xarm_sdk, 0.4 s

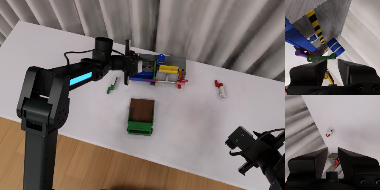R 318 -299 198, 70 -3 -72, -64 42 -64, 19. L 560 78 109, 41 -83 -38, 76 9 64, 20. Camera 149 6 763, 38 7 -92, 20 -98 0
right.set_servo_cartesian([317.6, -299.1, 197.9, -138.1, 15.8, -109.2])
right.set_gripper_position(196)
left.set_servo_cartesian([560.0, 78.2, 109.0, 120.5, 42.1, 47.7])
left.set_gripper_position(205)

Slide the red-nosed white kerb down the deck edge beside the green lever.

right.set_servo_cartesian([345.9, -296.4, 181.0, -152.9, 32.1, -137.0])
right.set_gripper_position(205)
left.set_servo_cartesian([513.5, 127.8, 129.5, 124.7, 38.9, 58.7])
left.set_gripper_position(211)
